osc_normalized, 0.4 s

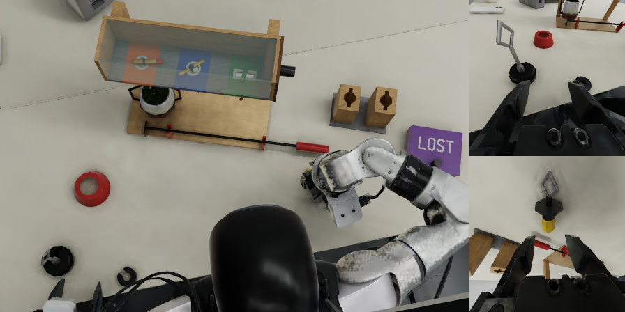R 220 -144 63, 22 7 -97, -30 95 0, 46. L 91 297 43, 85 -18 -49, -22 -98 -1, 57. Camera -5 42 1085, 27 -4 -96, -16 -99 0

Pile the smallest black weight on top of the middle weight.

[0.000, 0.000, 0.000, 0.000, 0.000, 0.000, -0.14, -0.098, -0.241, -0.036, -0.024, -0.048, 0.269, -0.45]
